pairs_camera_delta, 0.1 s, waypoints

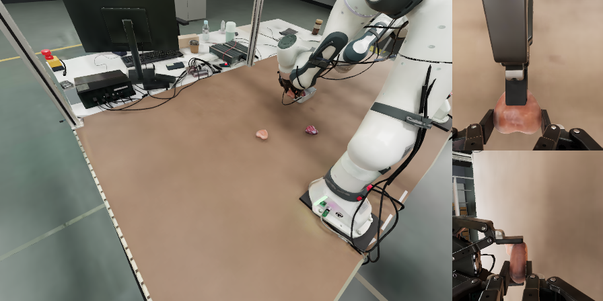R 377 -327 1047, -69 73 1, 36 33 87, 24. L 349 -301 1045, 35 31 88, 63 61 -47, 59. Camera 673, 8 -66 -75

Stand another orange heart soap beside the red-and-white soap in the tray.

R: position x=+1 y=+0 z=+0 rotation rx=+0.5 ry=-0.1 rz=-0.2 grip=-23 | L: position x=-1 y=+0 z=-3 rotation rx=+0.1 ry=+0.1 rz=+0.0 grip=+28
